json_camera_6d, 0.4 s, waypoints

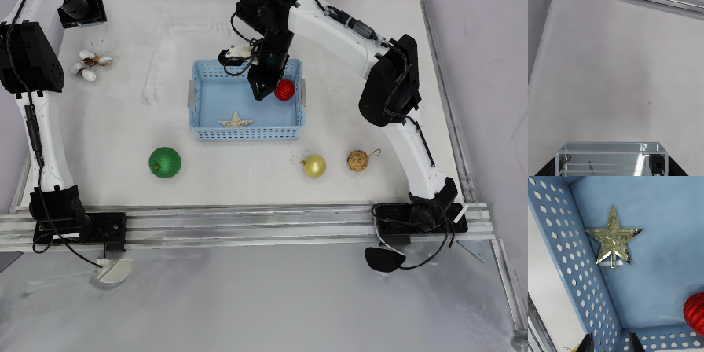R -8 -198 871, -24 52 82, 30 -76 57, 24. L -499 -449 1059, -10 -8 99, 97 -22 8, 70. Camera 876, 0 -38 -93
{"right": {"position": [-0.008, -0.198, 0.871], "rotation": [-0.925, -0.380, -0.023, 0.299, -0.763, 0.573], "gripper": 0.024}, "left": {"position": [-0.499, -0.449, 1.059], "rotation": [-0.211, -0.972, -0.105, 0.972, -0.220, 0.084], "gripper": 0.070}}

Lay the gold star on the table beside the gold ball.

{"right": {"position": [-0.030, -0.172, 0.912], "rotation": [-0.950, -0.308, 0.041, 0.281, -0.797, 0.535], "gripper": 0.023}, "left": {"position": [-0.499, -0.438, 1.083], "rotation": [-0.211, -0.975, -0.075, 0.972, -0.218, 0.089], "gripper": 0.063}}
